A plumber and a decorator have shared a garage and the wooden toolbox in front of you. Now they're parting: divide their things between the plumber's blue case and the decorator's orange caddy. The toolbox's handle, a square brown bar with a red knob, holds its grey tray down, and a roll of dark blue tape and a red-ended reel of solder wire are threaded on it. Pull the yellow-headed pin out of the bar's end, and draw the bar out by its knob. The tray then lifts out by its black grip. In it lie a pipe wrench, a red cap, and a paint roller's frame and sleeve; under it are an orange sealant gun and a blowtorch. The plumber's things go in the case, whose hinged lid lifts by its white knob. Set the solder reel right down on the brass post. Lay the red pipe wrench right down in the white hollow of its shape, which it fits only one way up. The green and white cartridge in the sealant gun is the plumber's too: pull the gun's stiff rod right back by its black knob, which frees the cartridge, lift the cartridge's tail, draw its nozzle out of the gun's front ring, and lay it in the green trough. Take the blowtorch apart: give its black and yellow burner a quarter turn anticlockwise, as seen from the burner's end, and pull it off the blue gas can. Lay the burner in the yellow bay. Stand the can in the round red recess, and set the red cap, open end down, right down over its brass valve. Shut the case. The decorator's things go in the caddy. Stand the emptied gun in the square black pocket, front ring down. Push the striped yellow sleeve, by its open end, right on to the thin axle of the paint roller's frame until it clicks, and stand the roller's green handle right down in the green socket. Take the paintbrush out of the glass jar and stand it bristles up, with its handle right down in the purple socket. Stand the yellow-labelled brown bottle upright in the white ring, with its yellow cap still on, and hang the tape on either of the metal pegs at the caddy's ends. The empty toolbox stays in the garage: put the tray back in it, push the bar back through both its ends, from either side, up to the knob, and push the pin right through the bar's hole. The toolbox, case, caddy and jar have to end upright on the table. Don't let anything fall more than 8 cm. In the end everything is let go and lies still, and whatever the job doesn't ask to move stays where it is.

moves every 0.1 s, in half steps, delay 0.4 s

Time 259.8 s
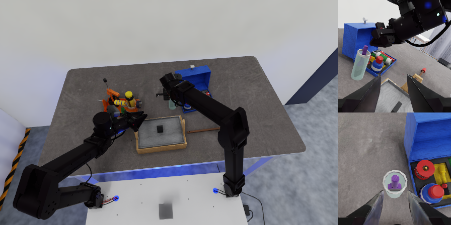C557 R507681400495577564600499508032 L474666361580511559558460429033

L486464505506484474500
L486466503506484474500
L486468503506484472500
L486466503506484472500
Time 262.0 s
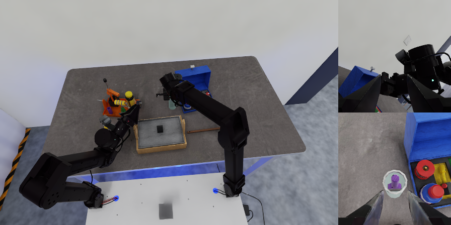C557 R507681400495577564600499508032 L467654364553473580551435444033

R496518520
R497516516
R497512516
R495512514
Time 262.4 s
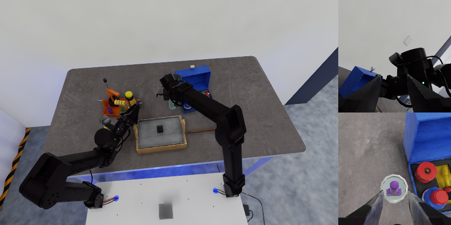C557 R507685403496577564600499507032 L467653364553472580551435444033

R495514514
R495512514
R497508510502498502469
R498504506502498502469
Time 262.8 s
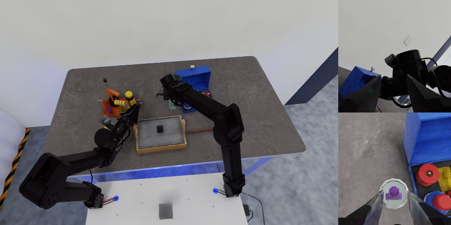C557 R507688406496577564600499507032 L467653364553472580551435444033

R498504504500498500483
R498502502498498500489
R498502502498498500489
R500502502500498500489
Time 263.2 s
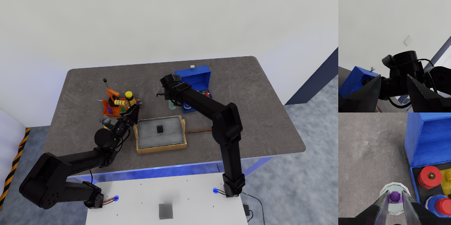C557 R507690408496576564600499507018 L467653364553472580551435444033

hold
hold
hold
hold
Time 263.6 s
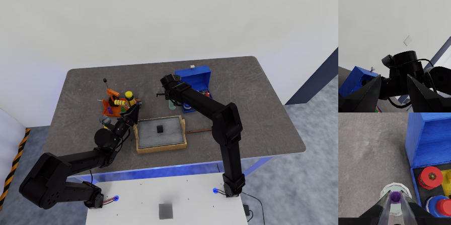C557 R507690408495576564600500508012 L467653364553472580551435444033

R500486500
R500472498
R500444498
R500426498
R500416498
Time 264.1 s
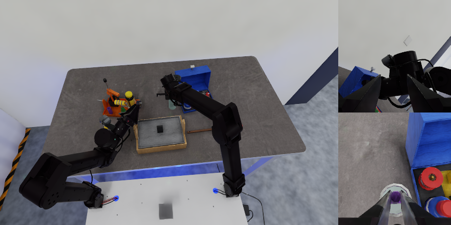C557 R507690408495576564600500508012 L467653364553472580551435444033

R502416494
R502420494
R503426492
R499442486489502507490
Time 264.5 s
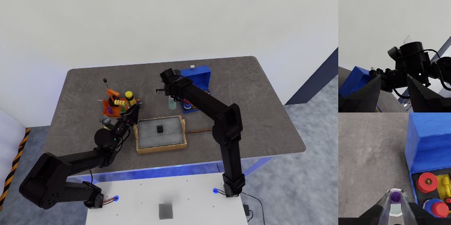C557 R506680409495576565600500508012 L467653364553472580551435444033

R494452479483504517490
R490474473476504526490
R491490469471506530490
R490496471471506534490
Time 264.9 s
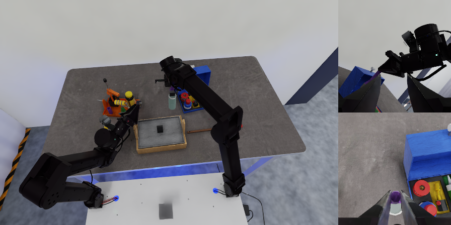C557 R506664409494576565600501508013 L467653364553472580551435444033

R490496471471506534490
R492492475471506536490
R492490475471506536490
R494490475471506536490
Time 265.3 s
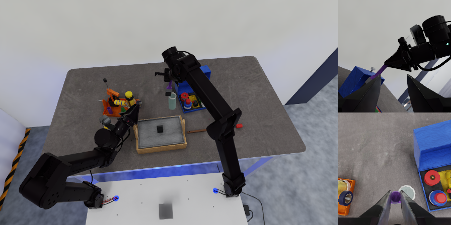C557 R504658405482582555598518505013 L467653364553472580551435444033

R492488475473506536490
R492488477473506536490
R494484477473506536490
R494482479475506538490
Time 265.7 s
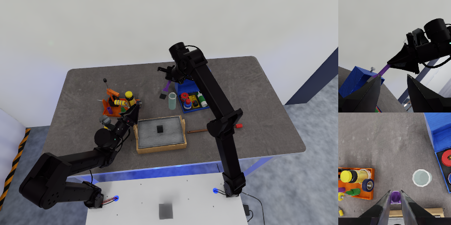C557 R503657401465584541592540496013 L467653364553472580551435444033

R492482479475506538490
R490482481477506538490
R490482481475504538490
R488482481475504538490
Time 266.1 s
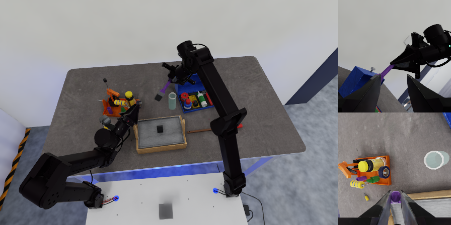C557 R502656398449581528581557484013 L467653364553472580551435444033

R488484479475506538490
R486484477477506538490
R484484479477506538490
R482488478477506538490
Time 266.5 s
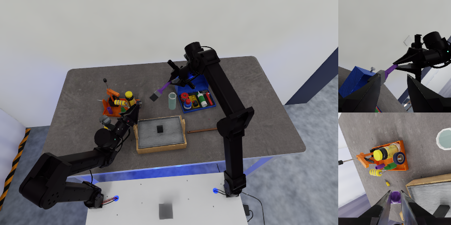C557 R501654395432572518565569470013 L467653364553472580551435444033

R480490476475506540490
R476490474477506540490
R474492474477504540490
R468494473477504538490
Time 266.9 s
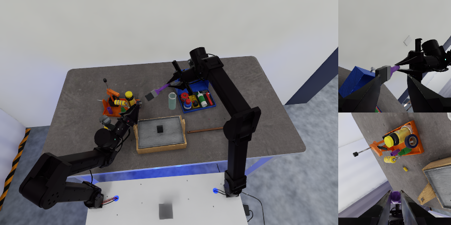C557 R499654391419557511548576455013 L467653364553472580551435444033

R468496473479504534490
R472492478486502527490
R479490482490502521490
R481492482493502517490
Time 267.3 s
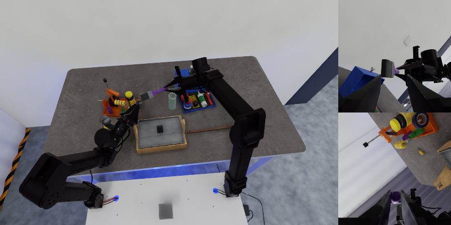C557 R496657386408539507528576441013 L467653364553472580551435444033

R483492485493500513490
R485492487493500511490
R487494485495500512490
R487496485495500512490
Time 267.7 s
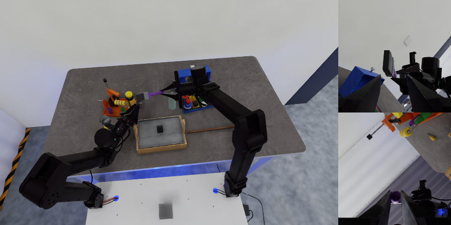C557 R491658382404526507515572432013 L467653364553472580551435444033

R487494487495500512490
R493492489497500508490
R497490492
R498490496
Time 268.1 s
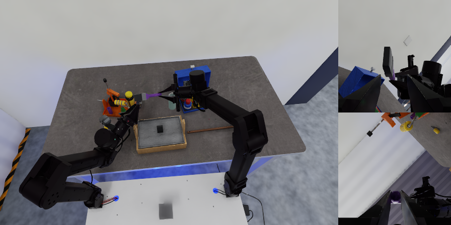C557 R489660380402520507509570429013 L467653364553472580551435444033

R498492496
R498492496
R498494496
R498496498
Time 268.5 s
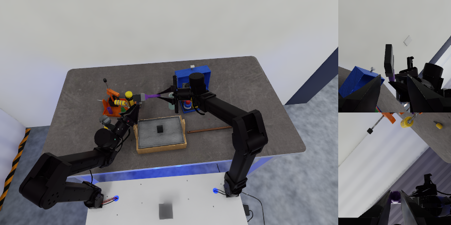C557 R488660379402516507506569427013 L467653364553472580551435444033

hold
hold
hold
L511496517502502500500
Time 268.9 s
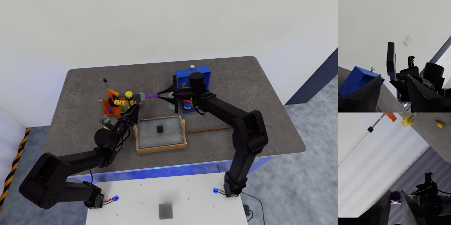C557 R488659379402516507506569428013 L467653364553472580551435444033

L520492530
L518492528502504502500
L516494523
L516500521
L514502521500502502500
L513502517
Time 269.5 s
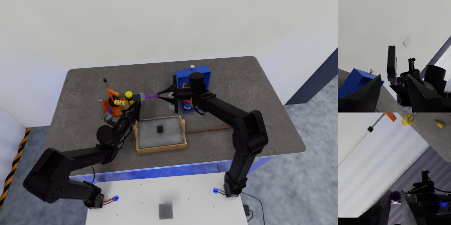C557 R488659379402516507506569428013 L469652367553471580551436443033

L511500513
L507502507
L509504507
L511502511
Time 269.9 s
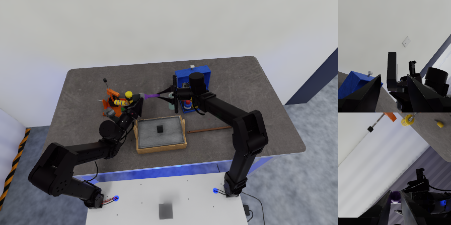C557 R488659379402516507506569428013 L471651371554471579550436442033

L511500513
L507504509500502502467
L504508502500502504467
L504506500500502502480
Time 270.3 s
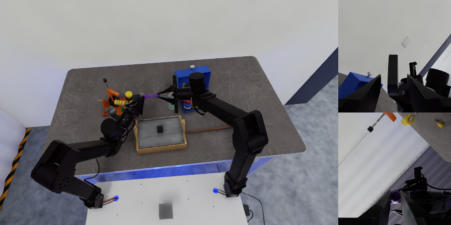C557 R488659379402516507506569428013 L472650373554470579550436441033

L502504500500502502488
L502504498500502502488
L502504498500502502489
L502504500
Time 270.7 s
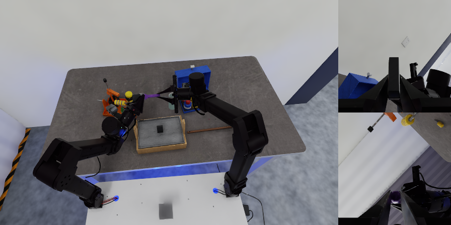C557 R488659379402516507506569428013 L473650375554470578550436441013

L502504498
L502502498
hold
hold
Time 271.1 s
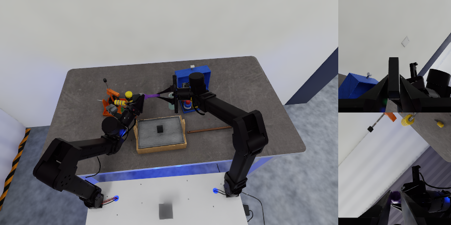C557 R487659379402516507506569428013 L473650375555470578550437441012

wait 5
R500500500500500500516
R500500500500500500516
R500500500500500500512
L496496504
L496496504
L496496504
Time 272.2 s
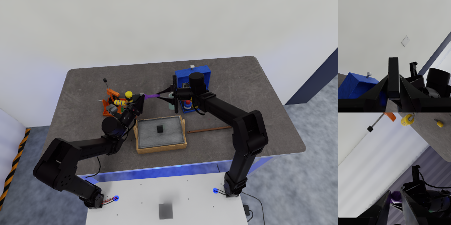C557 R487659379402516507506569428015 L473650374555471578550437441012

L496496504
R518500499 L483504483
R534496499 L471512463
R552496498 L476510470
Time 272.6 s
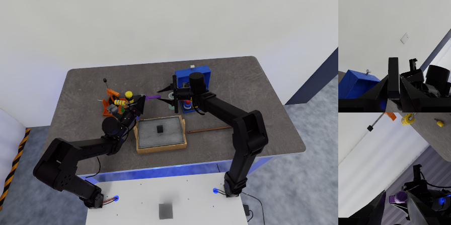C557 R487658379401516506506569428027 L474651374557472577550437440012

R562496501 L493506487
R547508510509498489500 L473508508491498511490
R532518525520498478500 L446516518484494523490
R525524532526498472500 L432524524479492530490
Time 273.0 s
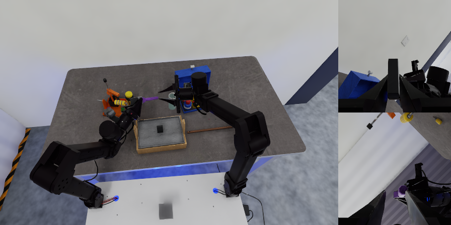C557 R491657378401515506506569428027 L471652371555471578551437441013

R527528534527498470500 L434528523477494532490
R520524524518498477500 L457522512482498523490
R518522524518500477500 L455518510482498523490
R522522530522500476500 L441514511482496527490
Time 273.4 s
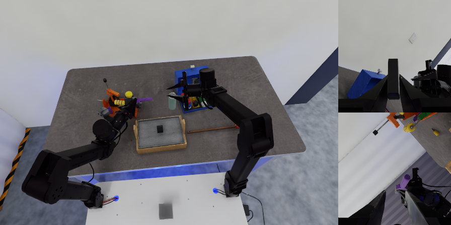C557 R499656382403522508511575434027 L463653372554479582558439446013

R520518526518500479500 L451508508486496521490
R522520528518500479500 L453514506484498523490
R521520534522500476500 L441512509482496527490
R520518528518500479500 L451506508488496521490
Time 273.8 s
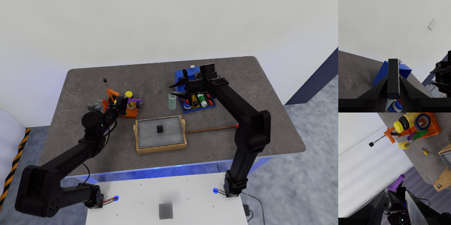C557 R503659387407534512523581445027 L452656375553498585569443456013

R520518528518500477505 L451510506486496523490
R523518534522500474505 L441510509482496527490
R520516528518500479500 L455504506486496521490
R522518528518500479500 L457514506484496521490
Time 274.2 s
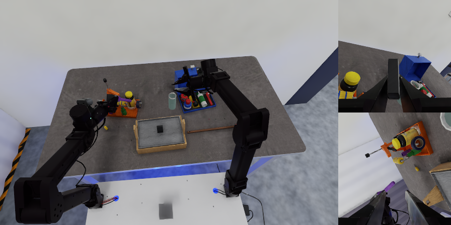C557 R506660393412543517533584457027 L441657378548513587579450464013

R525518534522498474500 L445514511482494527490
R530518545529500468500 L434516521479492532490
R530520545529500468500 L436522523479492534490
R530520545529500468500 L444532527477490534490
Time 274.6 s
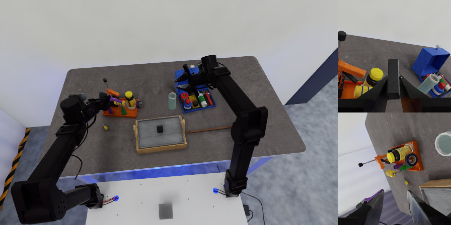C557 R509661398417552523543584467031 L432659379542528586586458471013

R532520545529500468500 L451534532477490534490
R532518545529500468500 L464544541477490534490
R530516545529498468500 L476550548479490532490
R521514532520498478500 L487536533486494521490
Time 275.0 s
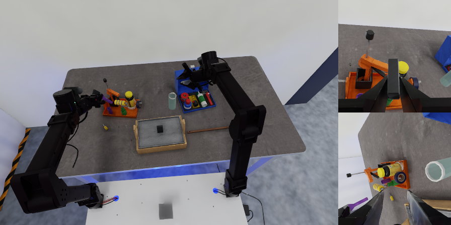C557 R513662405425559531556581481031 L422661383533543584593470479013

R520514530518500479505 L494538530491494515490
R523514534520500478505 L501544536493494515490
R521512532520500480500 L503546536493496515490
R523512536522500478500 L498546522497496508490
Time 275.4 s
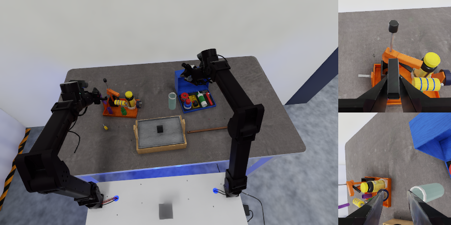C557 R519664413437565543571571496031 L415671391515562577599490488013

R527514540526500472500 L495548512
R532520545529500468500 L498534506
R532524545529500468500 L500512504
R532524545529500468500 L500494506
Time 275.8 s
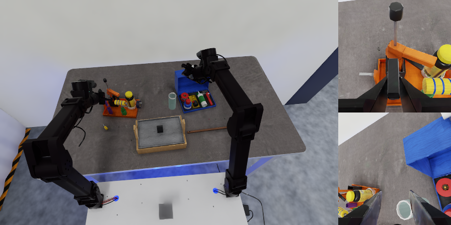C557 R521665418444566550578563504036 L415679396508568573600498490013

R532524545529500468500 L500496504
R532522545531500468505 L500496502
R533524543531500468505
R533524541529502470500
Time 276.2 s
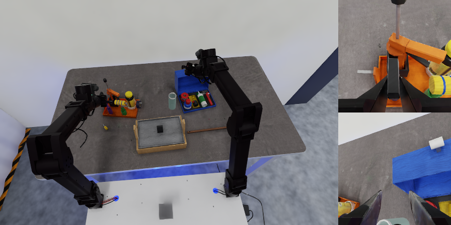C557 R526666425454564561587548514036 L415686397507568573600499491013

R529520535524502474500
R524518528520500478500
R515514517511500485500
R513516515509500489500
